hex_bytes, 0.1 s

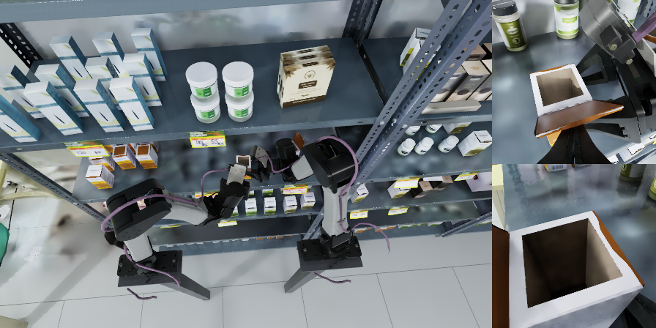R -12 909 528, -89 39 23, 25 -1 97, 62. L -34 853 458, 29 36 89, 95 -1 -31, 0. Camera 974, -2 86 51, 100 2 0

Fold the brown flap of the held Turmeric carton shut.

8008008008008008005CD82E7D58707FE7F4805FED
